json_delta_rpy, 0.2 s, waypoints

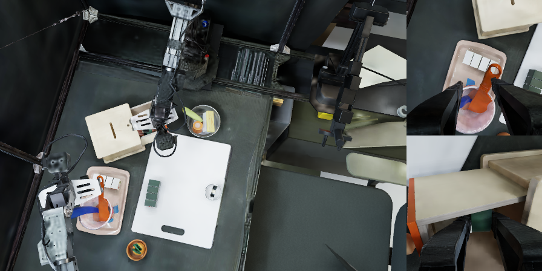R 86 -182 81, 29 19 -94, 79 51 34, 18. L 200 50 262, 17 -43 -89, -91 -41 2, 29. Camera -154 107 1286, 4 -24 -97, -98 -20 1

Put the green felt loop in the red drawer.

{"right": {"position": {"x": 4.1, "y": -1.7, "z": -5.8}, "rotation": {"roll": -0.5, "pitch": 0.0, "yaw": -1.2}, "grip": 0.23}, "left": {"position": {"x": -0.1, "y": 0.0, "z": -0.1}, "rotation": {"roll": 0.1, "pitch": 0.1, "yaw": 0.0}, "grip": 0.49}}
